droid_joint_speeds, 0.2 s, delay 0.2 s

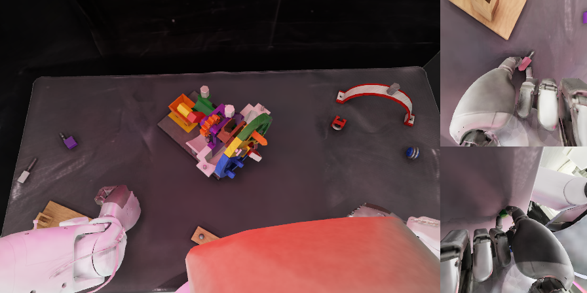R joints -11 -73 59 105 -112 -8 26, 228 -197 12, -23 54 -81, -93 -38 2, 22, tips -46 -79 197, -43 -107 197, -25 -78 97, -5 -81 91, 14 -87 81. L joints 101 -62 -68 114 -146 11 -39, 338 342 14, 38 57 -73, 82 -57 -2, 21, tips -45 79 195, -44 108 194, -27 76 99, -5 79 94, 13 84 84. Camera 175 75 803, 37 -1 -93, -3 -100 0

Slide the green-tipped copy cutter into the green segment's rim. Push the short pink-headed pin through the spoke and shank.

[0.00, 0.00, 0.00, 0.02, 0.01, 0.05, -0.02, 0.83, 0.006, -0.011, -0.005, 0.002, 0.006, -0.003, 0.000, 0.000, 0.000, 0.000, 0.000, 0.000, 0.000, 0.000, 0.000, 0.00, 0.01, 0.01, -0.02, 0.03, -0.01, 0.05, 0.86, 0.007, 0.013, -0.006, 0.002, -0.007, -0.003, 0.000, 0.000, 0.000, 0.000, 0.000, 0.000, 0.000, 0.000, 0.000]
